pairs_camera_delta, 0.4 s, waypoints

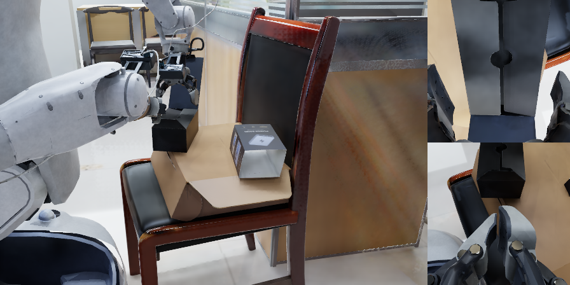R -140 -72 917, 13 3 99, 99 5 -13, 0. L -106 -102 1130, 1 100 7, -99 0 15, 104. Camera 532, -1 -93 -38

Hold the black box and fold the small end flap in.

R: position x=+7 y=-2 z=+41 rotation rx=+0.5 ry=+0.4 rz=+0.2 | L: position x=+4 y=+12 z=+33 rotation rx=-5.8 ry=-1.3 rz=+3.0 grip=+16
